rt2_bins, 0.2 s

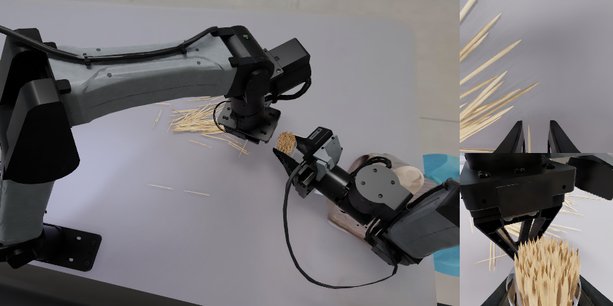R 264 -29 38, 56 81 -15, 82 -57 0, 38. L 288 46 13, 2 -1 -100, -26 -97 1, 19. Camera 47 -9 550, 34 16 -93, 19 -98 -10

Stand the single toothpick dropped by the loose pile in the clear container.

0 128 128 128 128 128 128 174 128 128 133 129 128 128 204
